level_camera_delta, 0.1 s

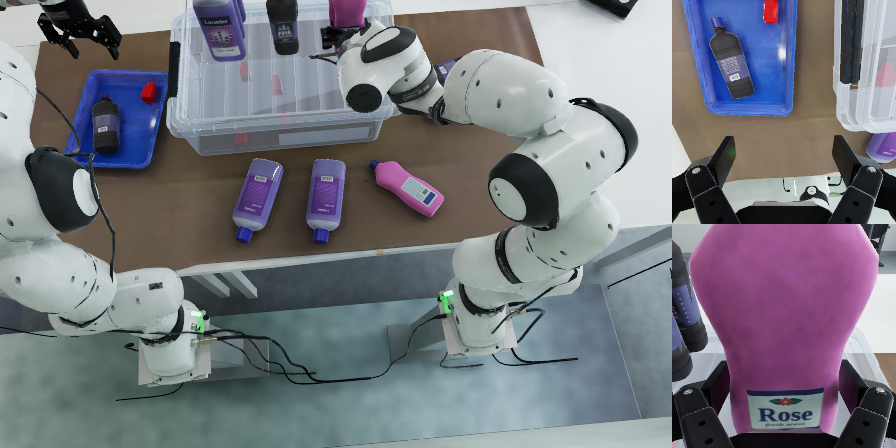R 22 830 835, -7 37 93, 100 1 8, 80. L -551 779 693, -3 100 -6, 100 3 -4, 87. Camera 1110, -1 94 35, 100 1 0

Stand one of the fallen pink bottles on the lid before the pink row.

R494481519508499500459
